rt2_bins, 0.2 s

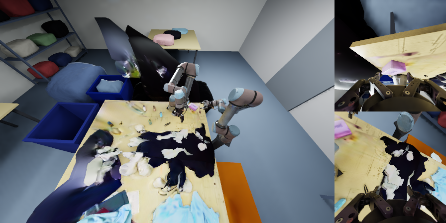R 265 -123 291, 15 26 -95, 61 74 30, 88. L -224 -61 70, 30 -77 -56, 93 36 0, 88. Camera 751 66 1152, -46 -34 -82, -59 80 0

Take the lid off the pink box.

0 99 146 114 127 140 112 0 128 128 128 128 128 128 0
